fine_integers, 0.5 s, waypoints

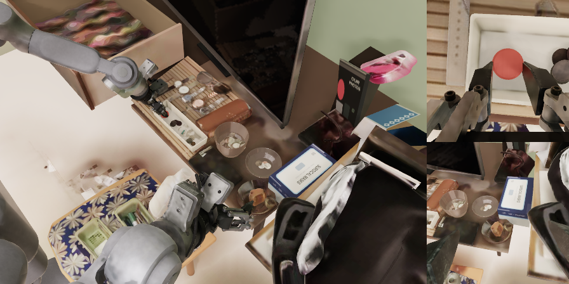R 425 -344 375, 79 20 -58, 25 -97 1, 88. L 621 187 22, 40 1 -91, 3 -100 0, 29. Camera 142 -593 1037, 41 44 -80, 73 -68 0
42514,-34429,37488,-26791,-3414,-13875,8820,62057,18708,2232,-30677,-468,-6482,2875

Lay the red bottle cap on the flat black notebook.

42514,-34429,37489,-26791,-3414,-13875,8820,62099,18725,7388,-30669,-469,-6501,2376
